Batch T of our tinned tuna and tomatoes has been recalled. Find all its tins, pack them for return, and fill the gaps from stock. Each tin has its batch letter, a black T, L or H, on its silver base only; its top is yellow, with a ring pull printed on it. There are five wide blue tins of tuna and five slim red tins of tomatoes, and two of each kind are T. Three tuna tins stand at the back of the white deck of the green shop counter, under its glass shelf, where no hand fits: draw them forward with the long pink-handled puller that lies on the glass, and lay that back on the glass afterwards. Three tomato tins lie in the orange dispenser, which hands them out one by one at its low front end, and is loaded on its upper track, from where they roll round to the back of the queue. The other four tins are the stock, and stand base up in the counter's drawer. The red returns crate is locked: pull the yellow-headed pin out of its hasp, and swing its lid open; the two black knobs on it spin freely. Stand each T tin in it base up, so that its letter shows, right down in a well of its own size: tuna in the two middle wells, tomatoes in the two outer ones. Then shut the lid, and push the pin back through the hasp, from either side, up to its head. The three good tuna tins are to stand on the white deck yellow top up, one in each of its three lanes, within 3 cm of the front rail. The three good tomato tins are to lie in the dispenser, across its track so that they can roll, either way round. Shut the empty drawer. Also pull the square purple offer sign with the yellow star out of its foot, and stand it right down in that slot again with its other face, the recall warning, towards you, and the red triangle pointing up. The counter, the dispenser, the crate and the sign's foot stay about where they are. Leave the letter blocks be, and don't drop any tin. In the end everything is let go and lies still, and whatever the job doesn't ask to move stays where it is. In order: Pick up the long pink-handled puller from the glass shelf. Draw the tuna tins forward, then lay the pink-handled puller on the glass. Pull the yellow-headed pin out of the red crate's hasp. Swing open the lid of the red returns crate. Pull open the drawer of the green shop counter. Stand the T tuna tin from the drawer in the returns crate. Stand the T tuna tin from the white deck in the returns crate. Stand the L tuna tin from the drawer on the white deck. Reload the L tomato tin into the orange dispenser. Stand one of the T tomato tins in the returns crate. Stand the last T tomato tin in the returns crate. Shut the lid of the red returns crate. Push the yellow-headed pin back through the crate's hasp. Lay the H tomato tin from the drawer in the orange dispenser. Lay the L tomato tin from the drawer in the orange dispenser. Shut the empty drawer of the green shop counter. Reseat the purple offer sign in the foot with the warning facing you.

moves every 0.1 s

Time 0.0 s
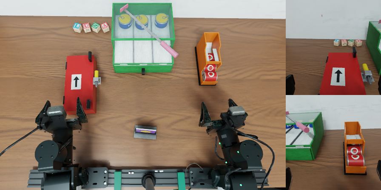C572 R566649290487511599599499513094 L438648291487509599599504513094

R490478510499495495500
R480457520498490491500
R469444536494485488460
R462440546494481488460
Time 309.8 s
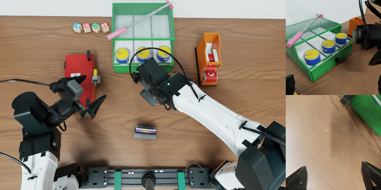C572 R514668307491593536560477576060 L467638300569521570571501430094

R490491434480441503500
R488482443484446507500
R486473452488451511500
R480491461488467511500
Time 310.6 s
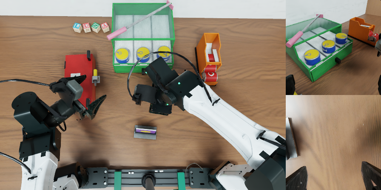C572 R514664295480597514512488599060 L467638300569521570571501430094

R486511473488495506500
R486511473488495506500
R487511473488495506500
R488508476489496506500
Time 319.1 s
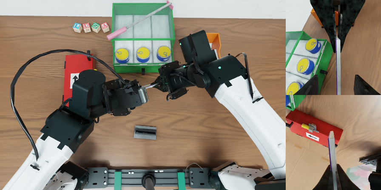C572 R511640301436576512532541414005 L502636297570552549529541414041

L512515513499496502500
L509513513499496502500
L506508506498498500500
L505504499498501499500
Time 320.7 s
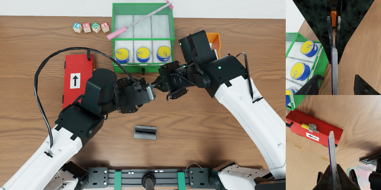C572 R511640301436576512532541414005 L507640299571552548529540413028

L499499501500500500460
L499500501500500500486
hold
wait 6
R500499500500500500537
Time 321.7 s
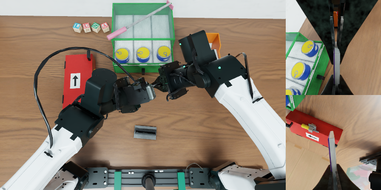C572 R511640301436576512531541414012 L507640299571552548530539413004

R500499500500500500537
R501500500500500500521
L499498502
R513475499504499500500 L499498502
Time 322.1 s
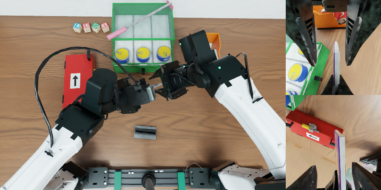C572 R512639300436576512532540414040 L507640298572552546528539412004

R526451498508499501500 L498498502
R531460503521493503500 L492491493501499505497
R532482509532486505500 L487484484502500509497
R529505505536480501500 L497506477495504517497
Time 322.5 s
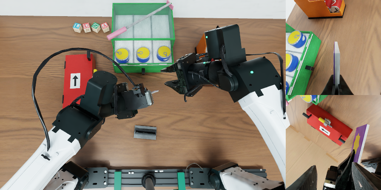C572 R519627302433570525533559426040 L504645294568561541525533409004

R528518502536478497500 L512528474490509523497
R526514500540477495540 L515553465484512532497
R526509497542477493540 L510561461484513537497
R525508495543478491532 L503542468491510533497
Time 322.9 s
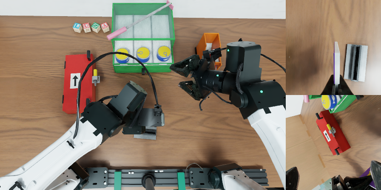C572 R530630305428556541548583471084 L507664276543590511498513401004

R525509494544479489515 L499527478496507529497
R524512492544481486507 L500517488499503516497
R523512491543482484500 L504513493499500505497
R523513490543484482500 L503506498
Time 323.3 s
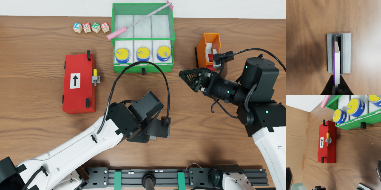C572 R537630305427544552559579516094 L507670270527596504489507401004

R522514490543485481500 L501505497
R521515487542486479500 L499505496
R520516486541487478500 L500505497
R519516486541489476500 L500505497
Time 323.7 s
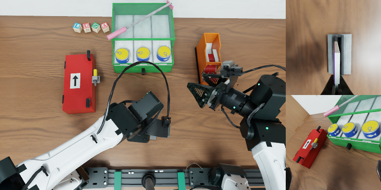C572 R546632302428529564569541559094 L508670270527596504490507401004

R518517485541490475500 L500505497
R517515486536492476500 L499504497
R517513488532495478500 L499502499
R505515491516494488500 L499501500
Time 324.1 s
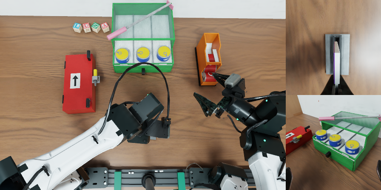C572 R551633299431519570570496571094 L508671269527596503491506401004

R494520493500493498500
R492519496494495502500
R496517497493497503500
R497514497494498503500
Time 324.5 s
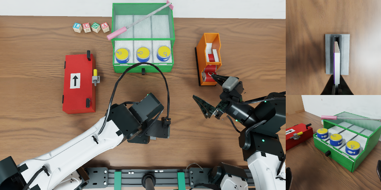C572 R551634299429519568568493573094 L508671269527596503491506401004

R498514497494499503500
R498514497494499502500
R498514498494499502500
R498511498495499502500
